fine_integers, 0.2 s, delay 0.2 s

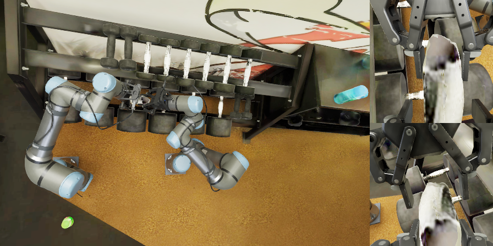R 331 -89 650, 23 77 -60, 96 -28 1, 48. L 341 -44 653, 8 -39 -92, -96 21 -17, 72. Camera 8 -8 1757, 18 -26 -95, -4 -97 26
33070,-8856,65010,-19249,-14536,-9777,4843,34083,-4374,65251,17957,-22947,5369,7204

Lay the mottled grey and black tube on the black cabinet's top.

32874,-9586,65000,-19286,-14492,-9691,824,33172,415,70589,18452,-22157,4894,7169
